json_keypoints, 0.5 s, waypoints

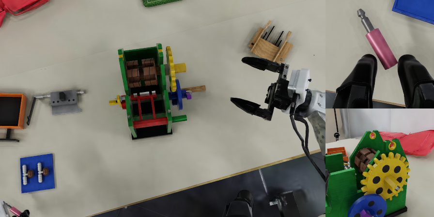R 316 -174 207, 55 83 11, 83 -55 -1, 80. L 193 348 49, 50 9 -86, 16 -99 0, 15. Camera 149 32 835, 24 -7 -97, -27 -96 0
{"right": {"points": [250.5, -273.8, 194.1, 274.6, -146.7, 207.8, 358.4, -202.2, 206.3]}, "left": {"points": [133.3, 337.2, 152.7, 195.7, 330.4, 48.9, 190.0, 364.6, 49.0]}}

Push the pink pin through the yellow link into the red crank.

{"right": {"points": [250.5, -273.8, 194.2, 274.3, -146.5, 207.9, 358.7, -202.4, 206.4]}, "left": {"points": [142.5, 305.1, 128.2, 233.0, 292.8, 49.7, 231.0, 312.5, 46.9]}}
